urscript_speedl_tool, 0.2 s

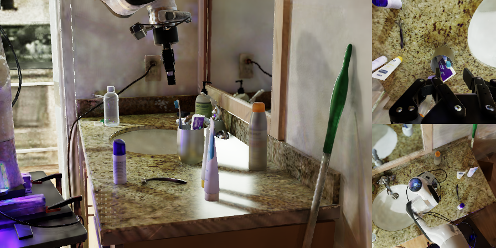R -44 205 1477, 12 98 -18, 1 18 98, 48. Camera 450, 0 22 97, 100 0 0

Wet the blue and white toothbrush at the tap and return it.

speedl(in_tool([-0.001, -0.003, 0.001, 0.01, 0.02, 0.00]), a=5)
rq_move(119)
